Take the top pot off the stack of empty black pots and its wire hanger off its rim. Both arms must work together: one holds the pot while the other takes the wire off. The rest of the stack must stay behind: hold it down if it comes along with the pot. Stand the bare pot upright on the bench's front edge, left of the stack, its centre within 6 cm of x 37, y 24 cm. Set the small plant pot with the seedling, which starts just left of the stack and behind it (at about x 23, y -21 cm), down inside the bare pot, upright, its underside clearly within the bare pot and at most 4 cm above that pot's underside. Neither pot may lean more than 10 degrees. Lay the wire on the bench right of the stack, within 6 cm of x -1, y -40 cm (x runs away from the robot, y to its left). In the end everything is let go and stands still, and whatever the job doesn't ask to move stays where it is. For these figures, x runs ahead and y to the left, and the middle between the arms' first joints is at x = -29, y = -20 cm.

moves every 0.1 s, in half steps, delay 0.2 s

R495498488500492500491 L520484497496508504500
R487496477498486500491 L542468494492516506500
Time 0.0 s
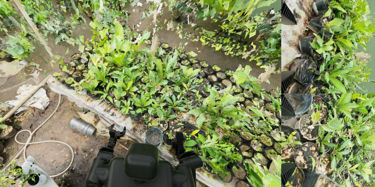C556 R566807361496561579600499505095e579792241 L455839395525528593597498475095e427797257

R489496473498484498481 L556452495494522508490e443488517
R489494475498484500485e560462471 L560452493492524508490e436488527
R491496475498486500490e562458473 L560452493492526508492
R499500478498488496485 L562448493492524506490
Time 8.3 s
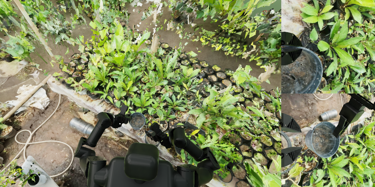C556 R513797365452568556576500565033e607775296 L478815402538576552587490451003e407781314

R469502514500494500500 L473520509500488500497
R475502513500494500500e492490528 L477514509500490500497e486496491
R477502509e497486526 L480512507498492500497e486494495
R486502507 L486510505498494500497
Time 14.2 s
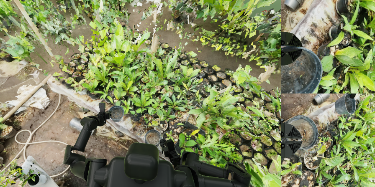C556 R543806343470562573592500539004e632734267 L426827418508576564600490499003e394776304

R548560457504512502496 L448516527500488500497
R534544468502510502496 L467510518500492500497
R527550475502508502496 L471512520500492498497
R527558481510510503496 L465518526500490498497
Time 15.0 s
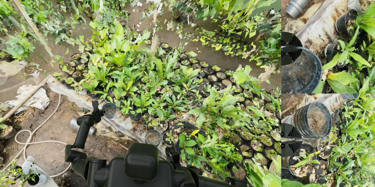C556 R556825335478551583597499526004e628744253 L409833427498576565599490514003e396775309

R525574485510512505496 L460524534500488498497
R517550491506508502497 L475514525500492500497
R512554497506506500497 L477520523500492500497
R508560506510506503496e442566457 L468526532500488500497
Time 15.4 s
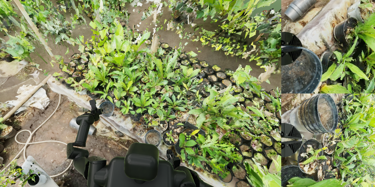C556 R559836333482545587598499520004e620756241 L401837433494576564597490521003e399775314

R512570501508508502496 L468530530498486500497
R507564512508504502497 L482532529500494498497
R499566520506500502497 L491540526
R497550518506500500497 L495536516
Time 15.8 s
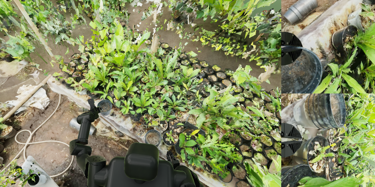C556 R561848335484538591599500517004e610767236 L395843439489576564595490528003e403774319

R495548520506502500496 L503530510
R491554522506500500496 L505530510
R493544516 L508530504
R500532508 L506522502
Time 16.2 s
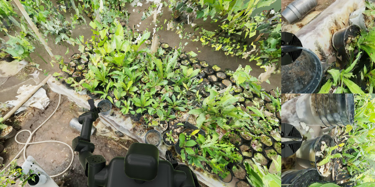C556 R560859339484534593599500517004e602777237 L394850442489576564595490529003e407772324

R498524506 L504518502
R496522504 L506518502
R496512502500500502534 L506512500500500500530
R496504500500500502534 L506506498498500500530
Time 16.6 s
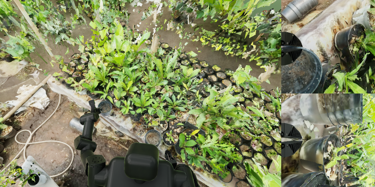C556 R560865341485534593599499517004e597782239 L393854442489576564595489529003e410772326

R496498498500500500528 L506504498498502500524
R494498498500500500512 L506502500500502500509
R494500498 L506500500
R496500498 L504502500
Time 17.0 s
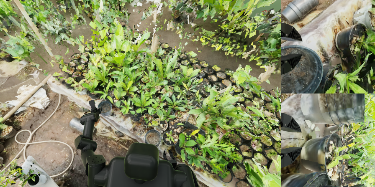C556 R560865341485534593599500516036e596783239 L394855442489576564595490529032e410772327

R496500498
R496500498
R497480488496498500500 L506480494
R499462478494498500500 L509460486
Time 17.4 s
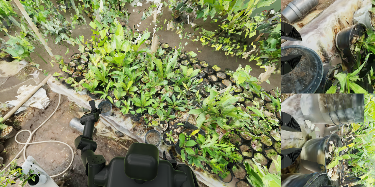C556 R560865341485534593599500516037e598781238 L394855442489576564595490529032e409773325

R504436468490500499500 L505436478
R506420460488500499500 L510424472
R500428468492498500500e553430481 L507434478e478512465
R497450476494498500500e533448488 L507452484e491510477
